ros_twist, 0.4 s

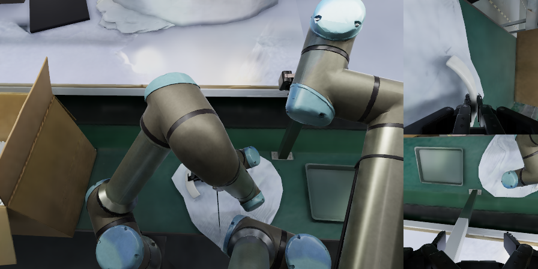R 379 -240 606, 34 -16 -93, 0 99 -17, 87. L 341 99 75, -3 75 -66, -2 66 75, 10. Camera -111 -10 1167, 52 6 -85, 5 -100 -4

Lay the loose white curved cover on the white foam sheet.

right_twist: {linear: {x: 0.000, y: 0.000, z: 0.000}, angular: {x: 0.00, y: 0.00, z: 0.00}}
right_gripper: {position: 0.087}
left_twist: {linear: {x: 0.000, y: 0.000, z: 0.000}, angular: {x: 0.00, y: 0.00, z: 0.00}}
left_gripper: {position: 0.038}
